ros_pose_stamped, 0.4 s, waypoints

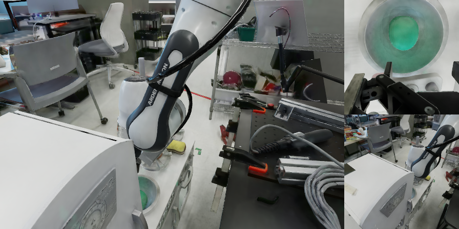R 629 171 84, 10 18 -98, 1 98 18, 83. Camera 331 515 620, 32 -77 -55, -92 -39 0
pose: {position: {x: 0.6292, y: 0.1710, z: 0.0837}, orientation: {x: 0.009, y: 0.995, z: 0.089, w: 0.048}}
gripper: {position: 0.0832}

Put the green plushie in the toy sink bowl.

pose: {position: {x: 0.6054, y: 0.1582, z: 0.1199}, orientation: {x: 0.015, y: 0.995, z: 0.089, w: 0.034}}
gripper: {position: 0.0885}
